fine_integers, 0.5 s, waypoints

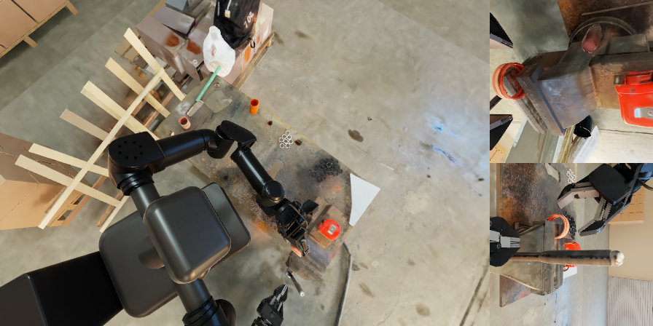R 171 -363 198, 89 29 -34, 31 -95 -1, 0. L 299 -263 204, -10 -68 -73, 23 -73 64, 74. Camera 205 -24 1034, 12 19 -98, 85 -52 0
17149,-36262,19816,-24047,-3755,-16803,0,29870,-26299,20432,23913,2361,-2359,7368

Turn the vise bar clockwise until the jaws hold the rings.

17123,-36193,19800,-24121,-3738,-16836,0,30110,-25138,21614,23950,2361,-2390,7946
